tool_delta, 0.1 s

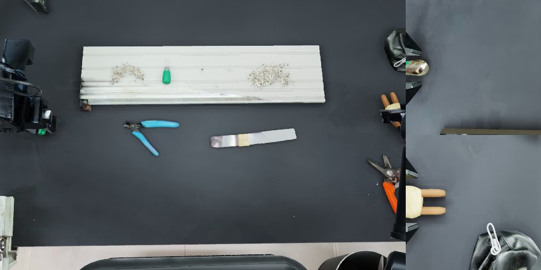R 457 843 313, -9 94 33, 96 0 27, 56. L -327 846 274, 0 100 4, 100 0 1, 33. Camera 863, 3 96 29, 100 -3 0

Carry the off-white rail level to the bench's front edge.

R508500476504502503501 L501498485500500500501
